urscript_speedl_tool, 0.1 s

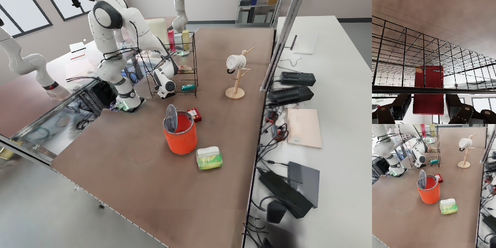R -298 681 1064, -38 47 79, -91 -1 -42, 55. Camera 748, -8 76 65, 99 11 0

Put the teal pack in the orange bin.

speedl(in_tool([-0.005, 0.003, -0.002, -0.02, -0.03, 0.00]), a=5)
rq_move(201)
